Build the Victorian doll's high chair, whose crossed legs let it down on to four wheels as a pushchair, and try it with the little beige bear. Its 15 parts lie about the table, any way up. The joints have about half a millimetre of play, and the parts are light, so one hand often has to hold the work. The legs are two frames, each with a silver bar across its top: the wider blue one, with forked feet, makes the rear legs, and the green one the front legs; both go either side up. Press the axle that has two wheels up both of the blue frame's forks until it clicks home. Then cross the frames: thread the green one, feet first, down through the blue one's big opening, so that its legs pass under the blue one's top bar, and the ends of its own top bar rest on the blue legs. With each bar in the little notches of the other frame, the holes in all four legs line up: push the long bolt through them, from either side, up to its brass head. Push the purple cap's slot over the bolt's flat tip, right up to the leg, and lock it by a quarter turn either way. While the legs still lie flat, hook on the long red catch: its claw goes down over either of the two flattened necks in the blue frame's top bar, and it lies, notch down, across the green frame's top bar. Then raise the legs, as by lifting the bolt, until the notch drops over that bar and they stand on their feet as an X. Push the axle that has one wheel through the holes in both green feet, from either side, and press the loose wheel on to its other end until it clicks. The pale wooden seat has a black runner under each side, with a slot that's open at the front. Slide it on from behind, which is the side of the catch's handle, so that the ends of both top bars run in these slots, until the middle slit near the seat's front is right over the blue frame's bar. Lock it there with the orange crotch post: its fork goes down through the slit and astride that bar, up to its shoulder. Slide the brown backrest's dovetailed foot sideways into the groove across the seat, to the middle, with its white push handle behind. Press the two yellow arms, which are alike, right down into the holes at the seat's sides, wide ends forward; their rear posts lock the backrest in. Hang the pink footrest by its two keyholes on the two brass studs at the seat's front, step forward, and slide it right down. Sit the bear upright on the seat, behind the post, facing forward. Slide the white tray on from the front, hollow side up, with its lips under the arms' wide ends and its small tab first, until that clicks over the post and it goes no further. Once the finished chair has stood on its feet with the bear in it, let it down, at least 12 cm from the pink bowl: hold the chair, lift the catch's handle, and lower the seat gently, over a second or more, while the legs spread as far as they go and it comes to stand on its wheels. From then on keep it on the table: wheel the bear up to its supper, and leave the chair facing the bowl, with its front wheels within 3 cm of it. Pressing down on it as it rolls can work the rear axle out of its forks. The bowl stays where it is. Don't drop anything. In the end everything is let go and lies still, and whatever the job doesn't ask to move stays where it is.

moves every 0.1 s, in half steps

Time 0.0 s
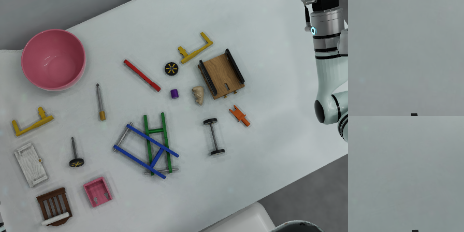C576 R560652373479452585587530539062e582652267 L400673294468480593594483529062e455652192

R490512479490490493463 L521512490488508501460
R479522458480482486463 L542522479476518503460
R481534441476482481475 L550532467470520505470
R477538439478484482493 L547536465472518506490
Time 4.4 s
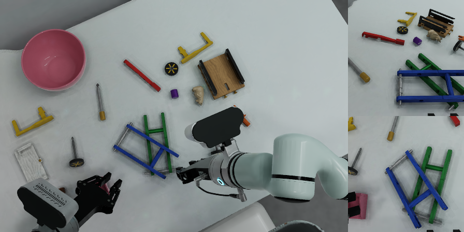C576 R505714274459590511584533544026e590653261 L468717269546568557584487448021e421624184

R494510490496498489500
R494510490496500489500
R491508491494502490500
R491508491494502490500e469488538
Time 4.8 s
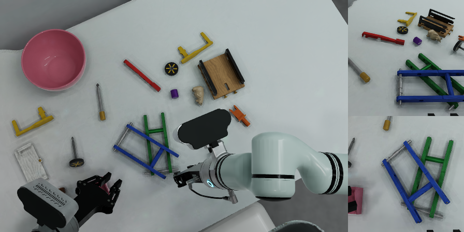C576 R504717272466594508586527543026e583653265 L468717269546568557584487448021e421624184

R493506492496500494500e476484544
R498504499
hold
hold
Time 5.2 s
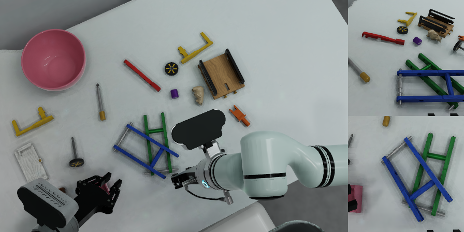C576 R503718271469595507587526542026e580651270 L468717269546568557584487448021e421624185

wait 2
L493498528
L487498556
L491506574
L503518573
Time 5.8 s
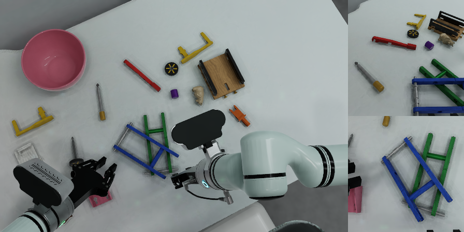C576 R503718271469595507587526542026e580651270 L464719279546568557584487448021e422625193

L505526570
L514530561501502498493
L520530548501502498493
L525526535499500497495
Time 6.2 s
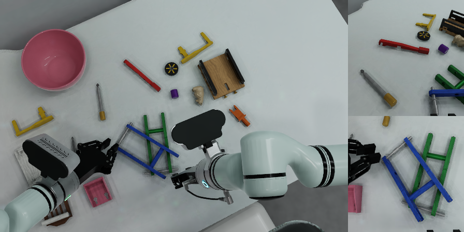C576 R503718271469595507587526542026e580651270 L465725289546568557584488447015e428631203

L524522528
L520518522
L519514516
L516510513
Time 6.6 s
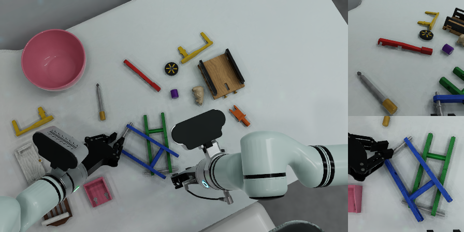C576 R503718271469595507587526542026e580651270 L468729293546568557584487447014e432635208

L514510512
L514508512
L512508511
L512506508
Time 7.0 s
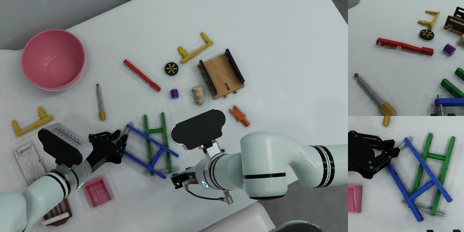C576 R503718271469595507587526542026e580651270 L469731295546568557584487447014e435636210

L511504505
L511504505
L507502504
L505500503
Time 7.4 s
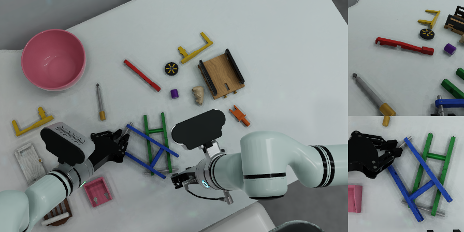C576 R503718271469595507587526542026e580651270 L470732295546568557584487447014e436637211

L505498503500500500486
L505498503500500500486
L506498501501502498493
L502500501501500498493
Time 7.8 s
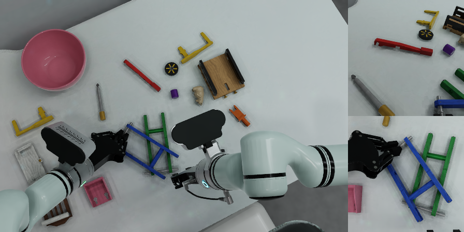C576 R503718271469595507587526542026e580651270 L470731295546568557584487447008e436637211

L502500501500498500493
L504500500
hold
hold
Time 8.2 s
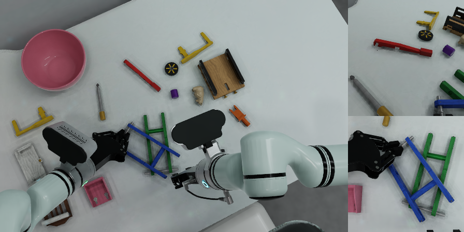C576 R503718271469595507587526542025e581651270 L471731296546568557584487447008e436637211

hold
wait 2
R521490508490504497492 L500482500
R540482518482506495492 L500464500
R554482534477508493494 L501450503504510506493
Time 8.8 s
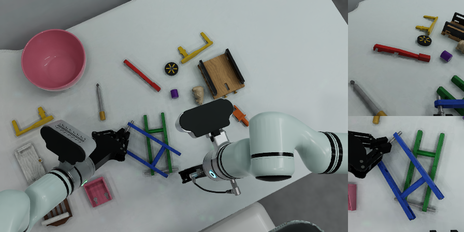C576 R509716273471596499588527538018e583649273 L472727295546568556584487447008e432634210

R560488533471508492500e535466549 L501446503507520513493
R561496538470510489500e534464549 L511452510509526518493
R561502540471510487500 L514466512510530521493
R559514534472510488500 L522474514511530519493
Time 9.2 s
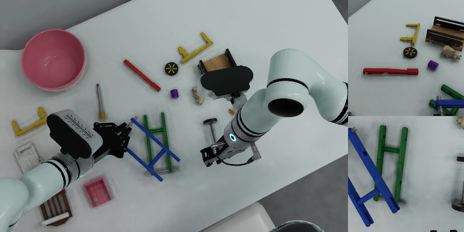C576 R519715278477595481592528528017e589644281 L473719297548570553575498434008e427626213

R554522530476510490500 L520482513510526516493
R541518521481508493500 L518488509507520513493
R517508511491504495500 L522490514506524514493
R504502502 L526490515508528515493
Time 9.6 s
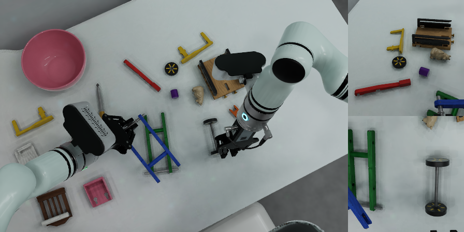C576 R528718282481594470595525521017e590641284 L477717299549573548561511421008e428623218

L521492515508520511493
L520498510505512507493
L518500509504510506493
L520500510504512506493
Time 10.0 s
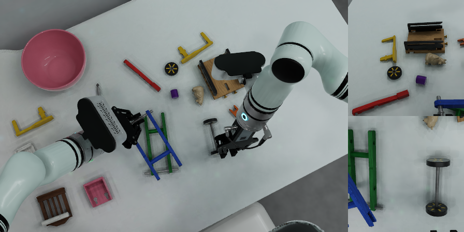C576 R528718282481594470595525521017e590641284 L481716302549574546552517417008e430622222

L515500510502510505493
L516500508503510504493
L516500508503510504493
L516500508503508504493
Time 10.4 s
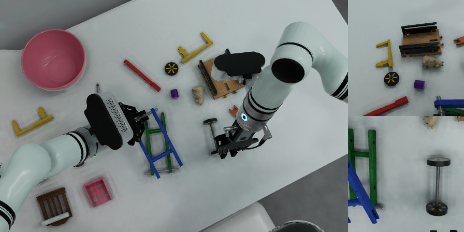C576 R528718282481594470594525521017e590641284 L483716303550575544546520414008e432622225

L512498506
L506500501
hold
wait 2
R495496527
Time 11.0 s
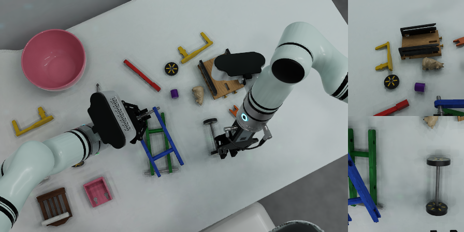C576 R528718282482593469594525521017e589641284 L484716304550575544545521413008e432622225

R489494553
R481512569
R478528561
R483526543
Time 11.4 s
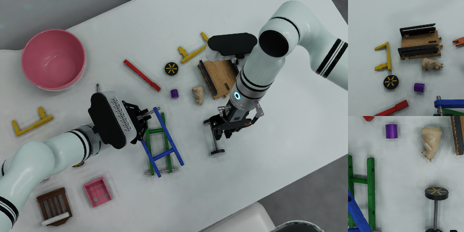C576 R525722294482594470594525521017e583638288 L484716304550575544545521413008e432622226

R485526517499502502493
R488530501499500502493
R491530495500500500495
R493524496
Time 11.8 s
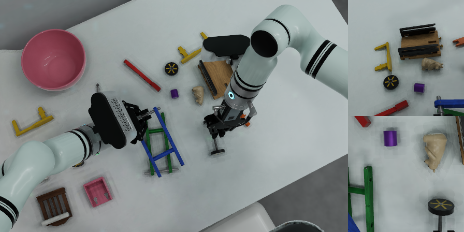C576 R523727294481593469594526520010e579639288 L484716304550575544545521413008e433622226

R493520496
R495516497
R496514498
R496514498
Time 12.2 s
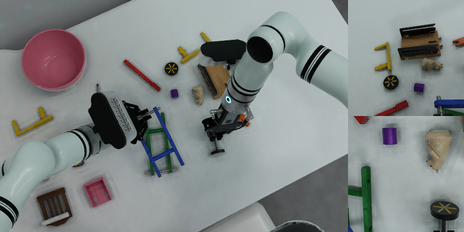C576 R522731293481593469594526520010e578640287 L484716304550575544545521413008e433622226

R496514498
R495514497
R496508498
hold
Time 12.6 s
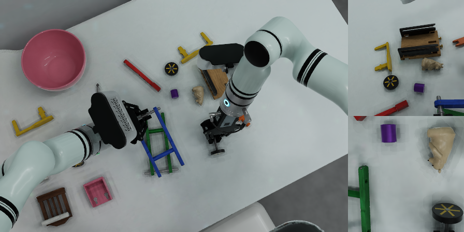C576 R522733292481593469594526520010e577640286 L484716304550575544545521413008e433622226

hold
R499500502500500500490
R499500502500500500490
hold
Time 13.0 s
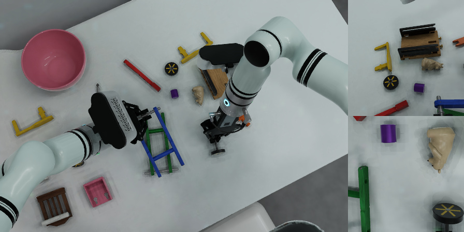C576 R522733292481593469594526520005e577640286 L484716304550575544545521413008e433622226

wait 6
R499482502
R499466502
R499460497501510498496
R500462491502522496496
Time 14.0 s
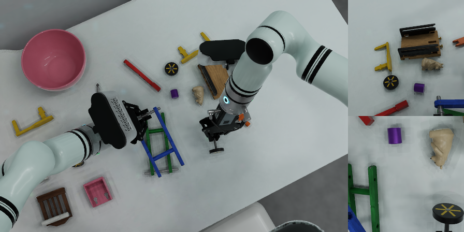C576 R521727292481593470595525517005e579640287 L484716304550575544545521413008e433622226

R494474481503528495496
R490488475503532495496
R487496464502534496496
R486500461502534496496
